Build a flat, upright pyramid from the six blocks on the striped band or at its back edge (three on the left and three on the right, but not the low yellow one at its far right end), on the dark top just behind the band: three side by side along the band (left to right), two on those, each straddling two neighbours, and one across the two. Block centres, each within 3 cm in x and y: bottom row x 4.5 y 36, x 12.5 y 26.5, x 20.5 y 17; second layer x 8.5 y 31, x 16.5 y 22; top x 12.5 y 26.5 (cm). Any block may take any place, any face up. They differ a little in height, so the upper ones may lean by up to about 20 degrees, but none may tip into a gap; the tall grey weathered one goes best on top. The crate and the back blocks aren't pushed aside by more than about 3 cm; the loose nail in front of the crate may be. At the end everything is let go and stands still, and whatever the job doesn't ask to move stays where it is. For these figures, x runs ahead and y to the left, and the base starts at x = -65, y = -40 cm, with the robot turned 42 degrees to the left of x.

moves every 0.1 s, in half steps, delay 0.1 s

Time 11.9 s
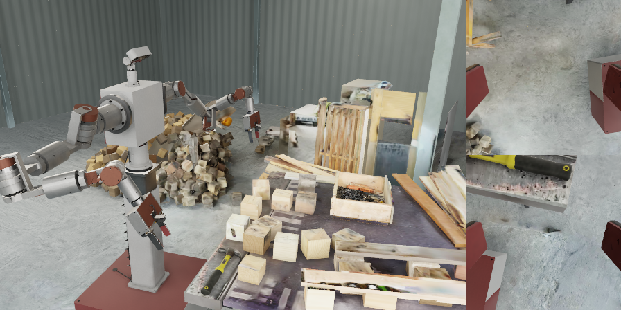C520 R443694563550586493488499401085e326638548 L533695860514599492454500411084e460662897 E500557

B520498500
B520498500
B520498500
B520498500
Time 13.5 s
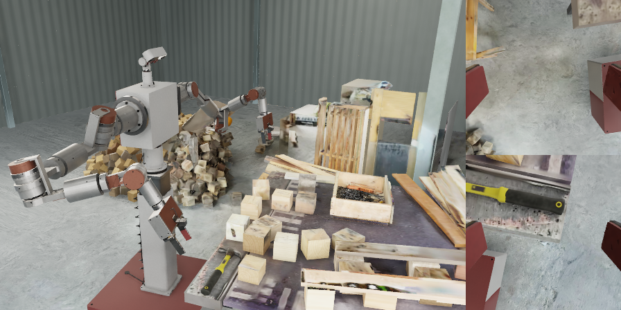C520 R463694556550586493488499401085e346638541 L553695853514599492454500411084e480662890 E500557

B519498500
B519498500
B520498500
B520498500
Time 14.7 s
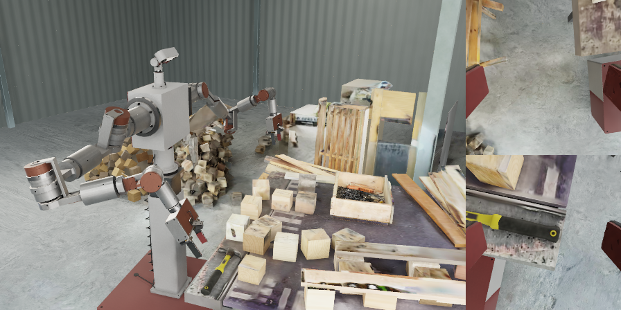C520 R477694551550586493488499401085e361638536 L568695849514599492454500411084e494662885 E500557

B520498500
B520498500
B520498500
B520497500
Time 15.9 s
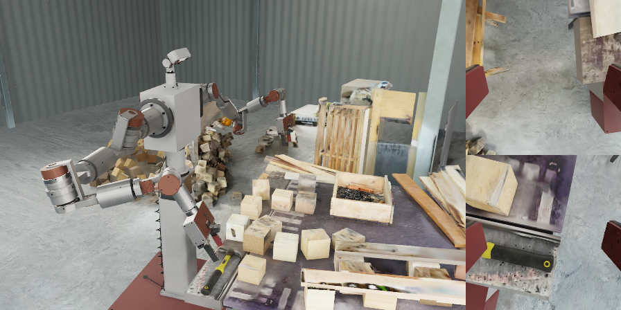C520 R492694546550586493488499401085e375638531 L582695844514599492454500411084e509662880 E500557

B519498500
B519498500
B519498500
B520498500
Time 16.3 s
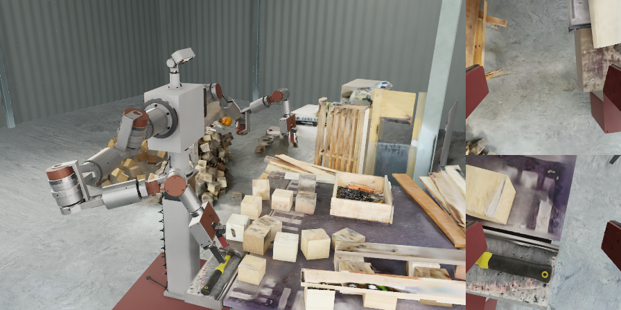C520 R496694545550586493488499401085e380638530 L586695842514599492454500411084e513662879 E500557

B520498500
B520498500
B520498500
B520498500
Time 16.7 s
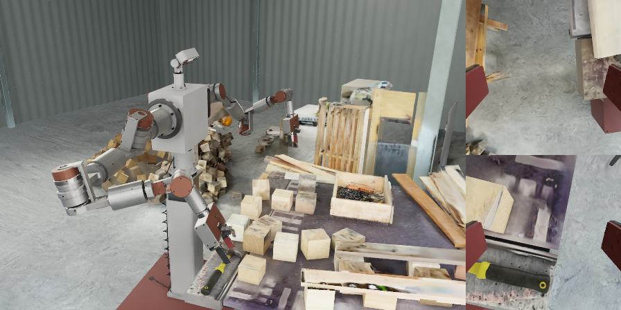C520 R501694543550586493488499401085e384638528 L591695841514599492454500411084e518662877 E500557

B520498500
B520498500
B520498500
B520498500
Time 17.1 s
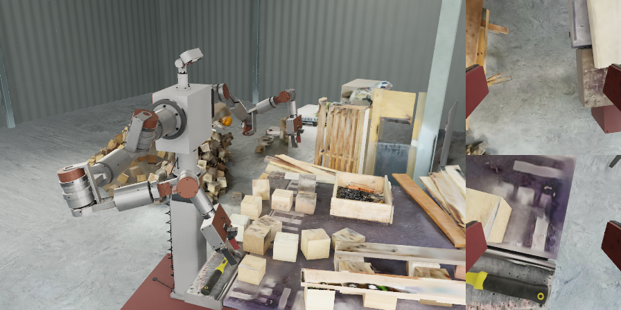C520 R506694542550586493488499401085e390638526 L597695839514599492454500411084e523662875 E500557

B520498500
B520498500
B520498500
B520498500
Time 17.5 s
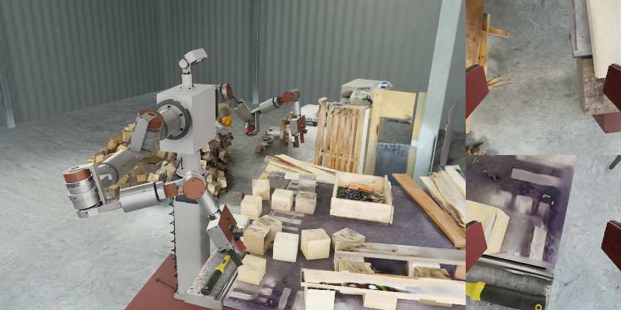C520 R510694540550586493488499401085e394638525 L601695837514599492454500411084e528662874 E500557

B520497500
B520497500
B520497500
B520498500
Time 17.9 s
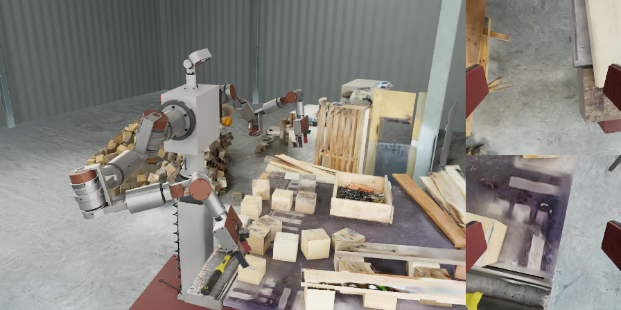C520 R516694538550586493488499401085e400638523 L606695835514599492454500411084e533662872 E500557

B520498500
B520498500
B520498500
B520498500
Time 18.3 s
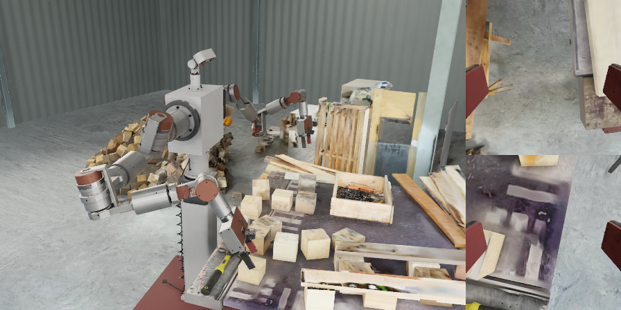C520 R520694537550586493488499401085e404638522 L611695834514599492454500411084e537662871 E500557

B519498500
B519498500
B519498500
B520498500
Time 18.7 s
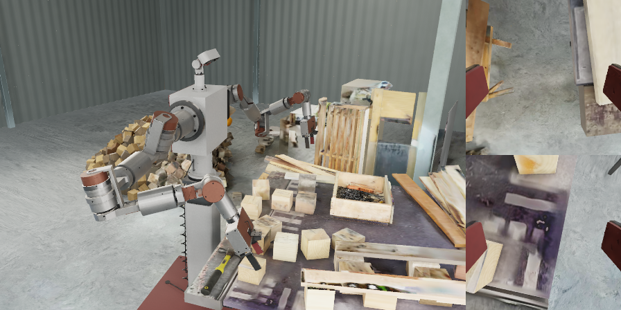C520 R525694535550586493488499401085e409638520 L616695832514599492454500411084e542662869 E500557

B515498500
B510498500
B506498500
hold
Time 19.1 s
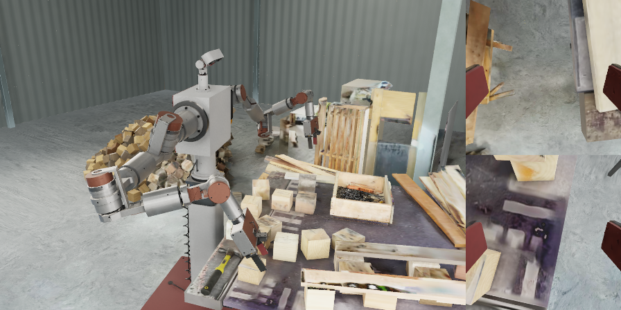C520 R528694534550586493488499401085e412638519 L619695831514599492454500411084e546662868 E500557

hold
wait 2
R507500508e510502499
R525502532501492504500e540514494
R545502565502482508500e583526491
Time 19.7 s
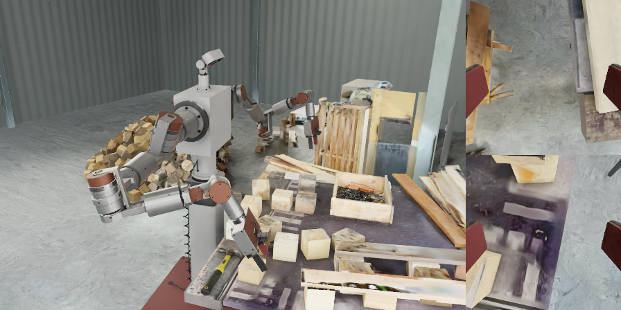C520 R530694535549587493489499401085e416639518 L620695831514599492454500411084e546662868 E500557

R563500600501474510500e622538493
R572498624500468513500e654544502
R573492645500464515500e674546519
R566484657500462515500e683542537
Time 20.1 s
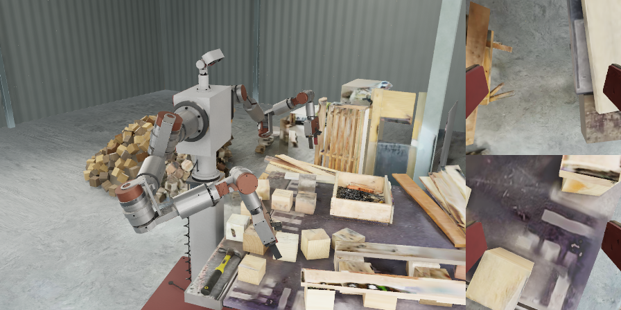C520 R544695561540591504511500401085e445648520 L620695831514599492454500411084e547662867 E500557

R553478662498462515500e681538555
R539474658498464513500e671530570
R526470645497466511500e648522577
R514472619497470509500e622514575
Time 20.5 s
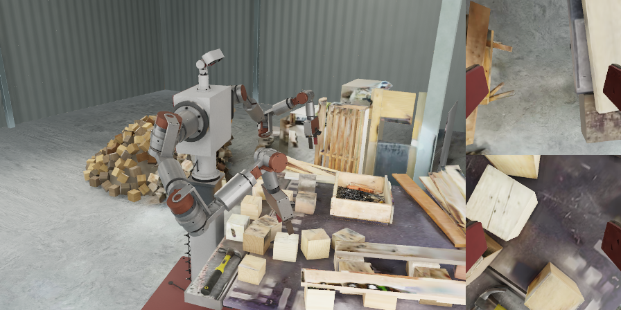C520 R552690589530595511534501406085e476654529 L620695831514599492454500411084e546662868 E500557

R505476591495478506500e589510563
R500484554497486503500e552504540
R501494523e520500517
R501498504
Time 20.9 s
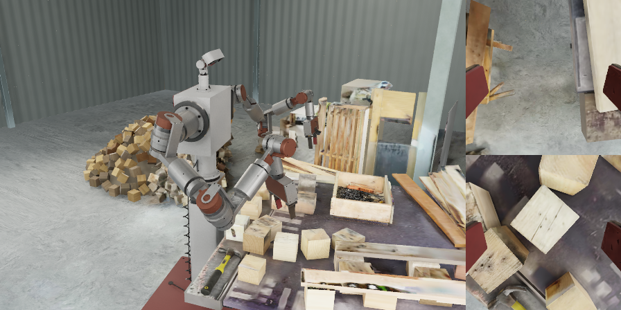C520 R553687605524596513547500412085e493656541 L619695831514599492455500411084e546662868 E500557

hold
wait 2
Re498482488
Re490466482
Re485458484
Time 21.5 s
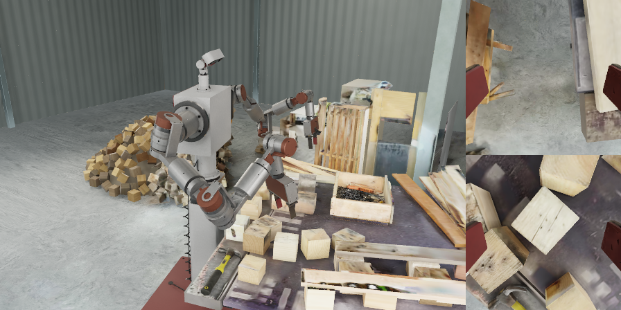C520 R554686605524596513547500412085e493653540 L619696831514599492455500411084e545661868 E500557

Re481454485
Re480452483
R498506501e480452483
R498510501e480454483 L500508500
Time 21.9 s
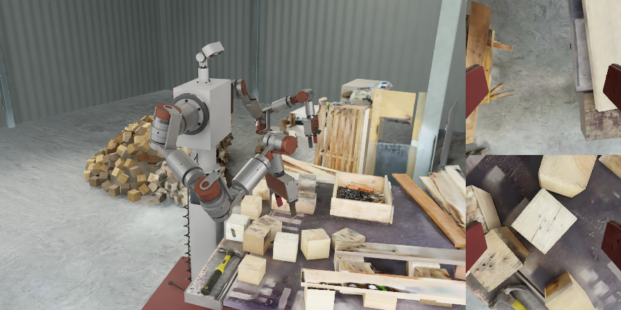C520 R554684605524596513547500412085e491646537 L619694831514599492455500411084e543657867 E500557

R498512499e478456484 L498512501
R499514498e479456486 L498514501
R500516500e481456487 L500514500
R498516499e481456487 L500516500
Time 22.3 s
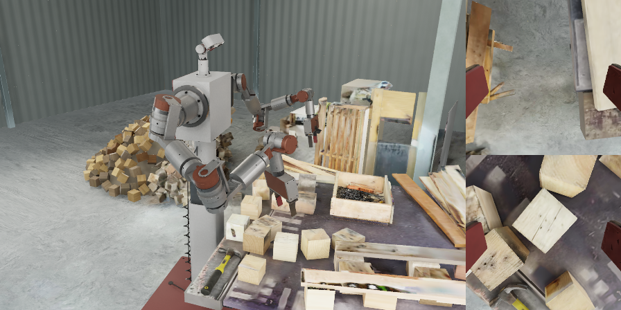C520 R554684606524596513547500412085e488636535 L619693831514599492455500411084e540651866 E500557

R498516499e484456488 L498516501
R499516498e484456490 L498516501
R498516501e487458491 L500516500
R498516501e489466493 L500516500
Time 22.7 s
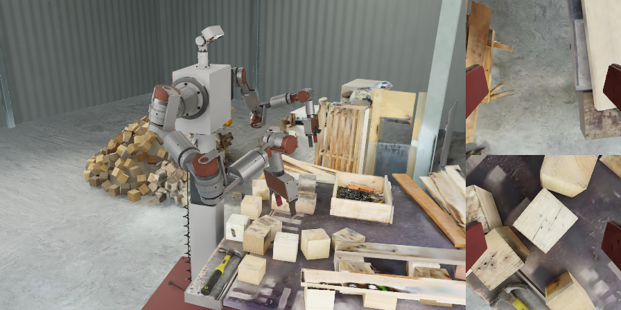C520 R554684606524596513547500412085e486629534 L619693831514599492455499411084e537646865 E500557

R499516498 L500516500
R499518498 L500518500
R498518501 L500516500
R498514501 L500512500
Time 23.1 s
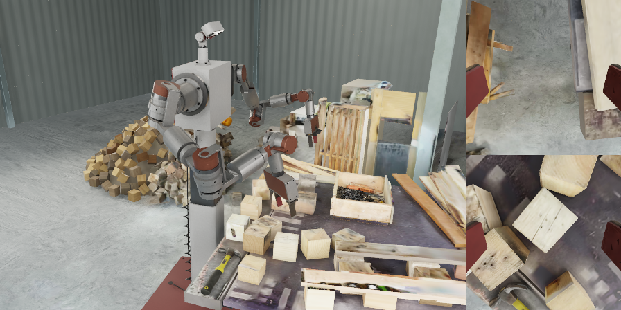C520 R554685605524596513547500412085e485626533 L619694831514599492455500411084e536645865 E500557

R500508500 L500508500
R500504500 L500506500
hold
hold
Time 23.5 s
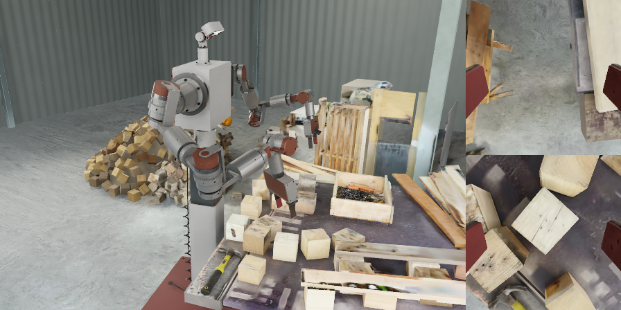C520 R554686605524596513547500412085e485626533 L619695831514599492455500411084e536645864 E500557

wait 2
R499504502500502500500e501504504
R491516513499506504500e509516514
R482530529496514507500e516534531
R472542546496518508500e521550548
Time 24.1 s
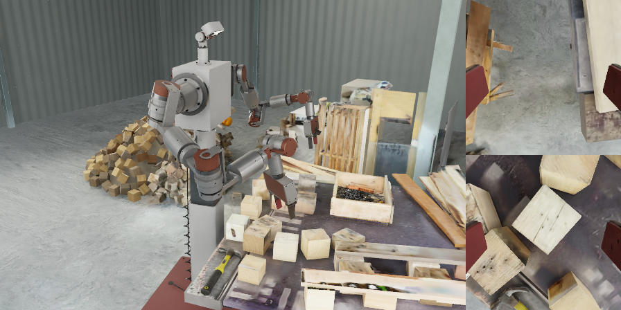C520 R553688607523597511543500410085e485628536 L619695831514599492455500411084e536645864 E500557

R466548559497522509500e521564561
R458552567495528512500e519574576
R453550577497534509500e515582590
R449544585499538509500e503586597
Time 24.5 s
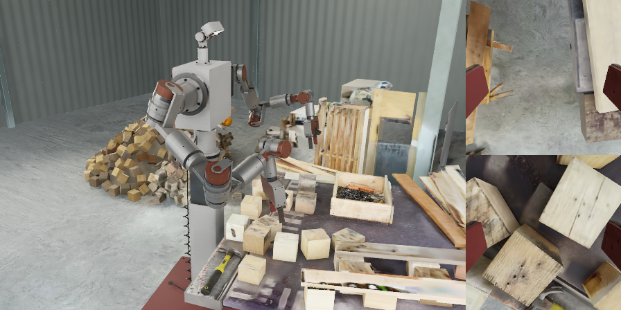C520 R545698618518598503524499403085e489642549 L619695831514599492455500411084e536645864 E500557

R443536587500540508500e496584604
R441530587500540506500e488578604
R443522580502540506500e481568602
R447514573502538508500e476558593
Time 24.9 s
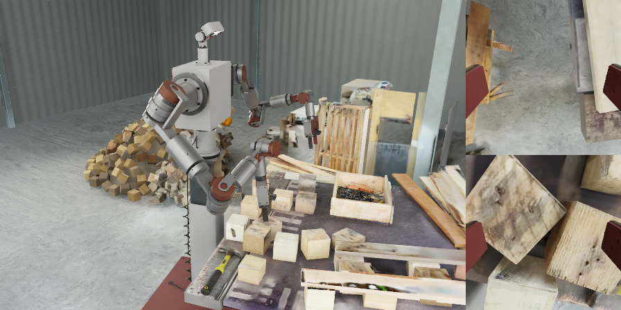C520 R534706635513599498493499400085e488658569 L619695831514599492455500411084e536645864 E500557

R454506560502532506500e479544580
R462502545501524504500e481532560
R477500526501516504500e486518536
R491500511501506502500e494506514
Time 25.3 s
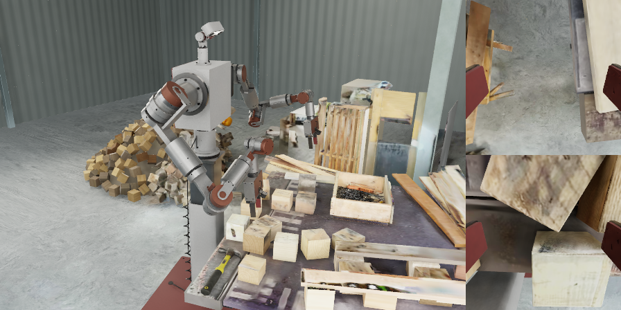C520 R525707646509600497471500404085e485667584 L619695831514599492455500411084e536645864 E500557

hold
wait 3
R500504500
R501506502
R499506503
